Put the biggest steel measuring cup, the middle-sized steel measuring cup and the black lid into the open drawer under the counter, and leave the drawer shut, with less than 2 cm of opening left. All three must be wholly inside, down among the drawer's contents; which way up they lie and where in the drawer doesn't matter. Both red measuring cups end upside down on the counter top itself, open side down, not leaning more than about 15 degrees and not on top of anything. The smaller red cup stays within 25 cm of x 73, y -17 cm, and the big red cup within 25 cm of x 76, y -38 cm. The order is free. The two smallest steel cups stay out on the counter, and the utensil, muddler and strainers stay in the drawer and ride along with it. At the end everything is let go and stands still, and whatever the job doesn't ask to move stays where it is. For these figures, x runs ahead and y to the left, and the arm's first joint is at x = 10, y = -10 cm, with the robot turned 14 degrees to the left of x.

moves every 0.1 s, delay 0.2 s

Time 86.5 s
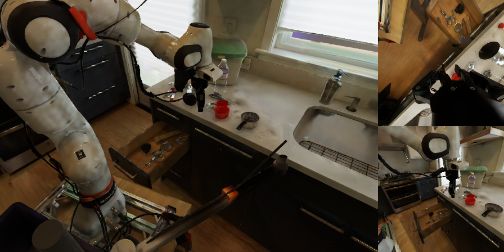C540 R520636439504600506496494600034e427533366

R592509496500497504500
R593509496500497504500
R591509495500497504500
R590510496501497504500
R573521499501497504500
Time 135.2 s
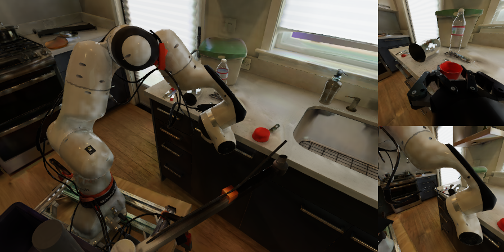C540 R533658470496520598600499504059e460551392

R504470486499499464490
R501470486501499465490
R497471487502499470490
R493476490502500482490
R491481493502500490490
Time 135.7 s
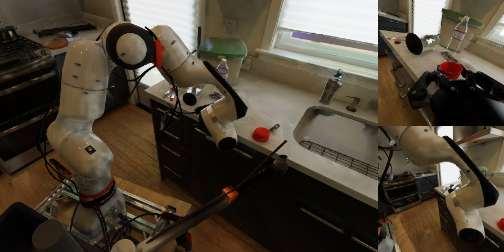C540 R537654467503523597593464506059e458549390

R490483495502500496490
R490484496503501498490
R490485496
R490485496
R490484496
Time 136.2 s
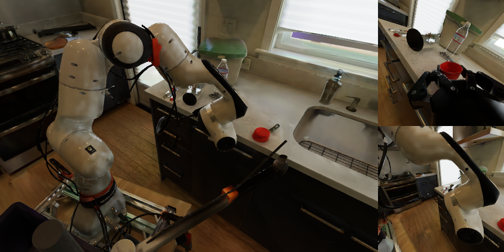C540 R538653466504523597590457506059e457547389

R490484496
R491485496
R492486497
R493488497
R494489497
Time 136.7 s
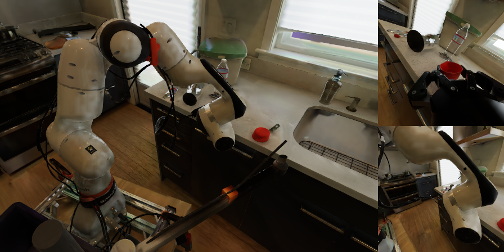C540 R537652466505522597590456505059e456547388

R494489497
R497487495501500493490
R499485494501499485490
R503481491500499473490
R505479489499499464490
R509478485497499450490
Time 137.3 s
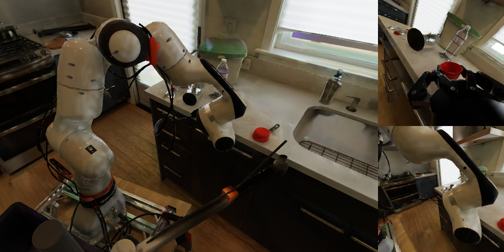C540 R538651465506522597584446507059e455546388

R512477481495500440490
R514479479493499433490
R514481478491499431490
R514485479488499429490
R514488481485499429490
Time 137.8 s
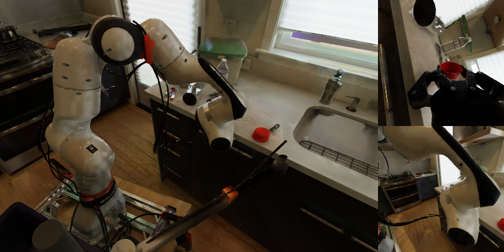C540 R545647460521520596526404514059e453544386

R512492483483499429490
R510495486481498431490
R505496490486498449490
R504501492484497448490
R505505493482496443490
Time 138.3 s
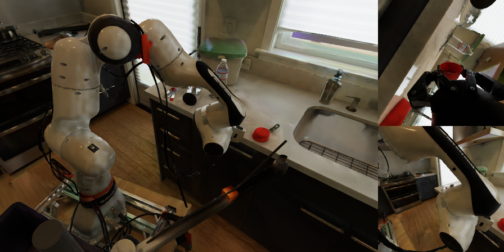C540 R552646454535516592447422534059e453544386

R504510494481495439490
R503513496480494439490e511513516
R504520501485494453490e515518521
R507523506490495467490
R507522508496496481490
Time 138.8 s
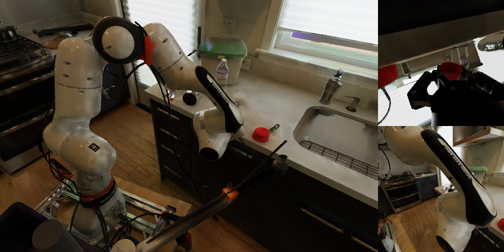C540 R554651452540514590411483542059e454547390

R508521509499497489490
R507512508501498493490
R506504505502498495490
R505497503503498496525
R503496501502499498525
